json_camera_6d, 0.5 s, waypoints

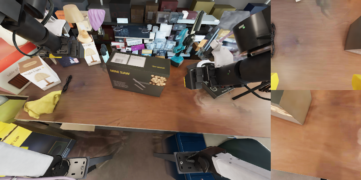R 244 -32 349, -8 8 99, 99 -7 9, 93. L -272 -145 390, -5 5 100, 100 -1 5, 80. Camera 562, 2 -55 -84
{"right": {"position": [0.244, -0.032, 0.349], "rotation": [-0.076, -0.994, 0.073, 0.994, -0.069, 0.087], "gripper": 0.093}, "left": {"position": [-0.272, -0.145, 0.390], "rotation": [-0.009, -0.999, 0.049, 0.999, -0.006, 0.050], "gripper": 0.080}}

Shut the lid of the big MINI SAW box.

{"right": {"position": [0.252, -0.040, 0.333], "rotation": [-0.056, -0.998, 0.015, 0.996, -0.055, 0.066], "gripper": 0.094}, "left": {"position": [-0.272, -0.146, 0.389], "rotation": [-0.001, -0.999, 0.039, 0.999, 0.001, 0.043], "gripper": 0.081}}
